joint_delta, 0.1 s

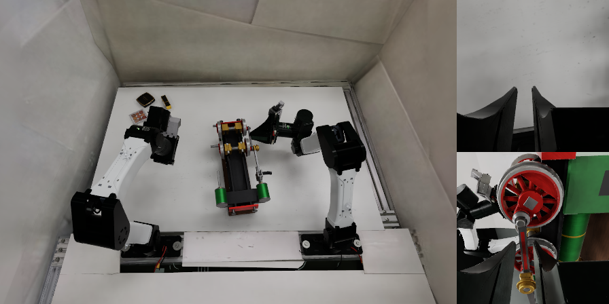R joints 11 127 59 67 -70 91, 384 -56 136, 15 99 0, -2 0 -100, 22. L joints -12 78 63 -53 1 1, 269 252 141, 37 -8 -93, -21 -98 0, 18. Camera -178 44 953, 51 0 -86, -1 -100 0

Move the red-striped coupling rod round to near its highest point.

R500498497502501500495 L500500500500500500501
